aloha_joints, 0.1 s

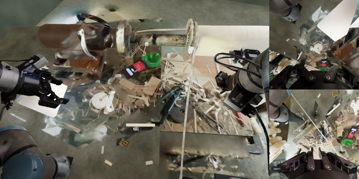R joints 93 -123 124 -107 -97 40, 326 -281 289, 28 -11 -95, 60 80 8, 23. L joints 55 -138 135 -113 -98 19, 284 318 273, 27 -37 -89, 82 57 2, 88. Camera 56 -22 759, 47 12 -87, 12 -99 -7
[0.953, -2.416, 2.365, -1.969, -1.706, 0.329, 1.00, 1.624, -2.138, 2.161, -1.870, -1.686, 0.701, 0.26]

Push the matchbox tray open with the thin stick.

[0.742, -2.360, 2.529, -2.122, -1.813, 0.591, 1.00, 1.919, -1.949, 2.193, -1.931, -1.712, 1.323, 0.26]
